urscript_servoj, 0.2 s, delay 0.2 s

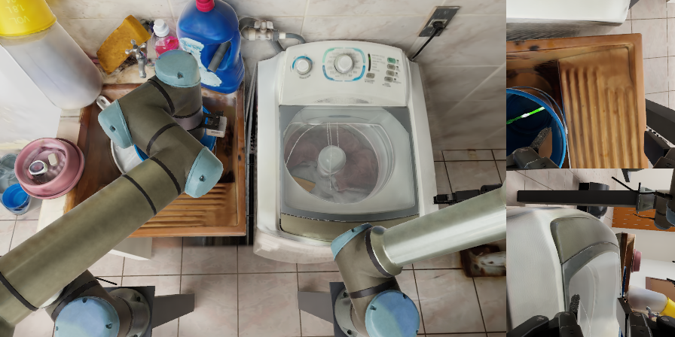R joints 16 -51 95 -66 -71 -88, 310 -601 42, 6 94 -34, -8 34 94, 39. L joints 46 -91 107 -97 -93 -127, 390 121 213, -15 7 -99, -98 9 16, 88. Camera 73 -22 991, 34 -2 -94, -2 -100 1
servoj([0.2837, -0.8819, 1.6609, -1.1574, -1.2385, -1.5380]) # right
rq_move(141) # right
servoj([0.8006, -1.5936, 1.8660, -1.7001, -1.6253, -2.2232]) # left
rq_move(0) # left

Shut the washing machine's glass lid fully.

servoj([0.2684, -0.9105, 1.5481, -1.0213, -1.2515, -1.5468]) # right
rq_move(50) # right
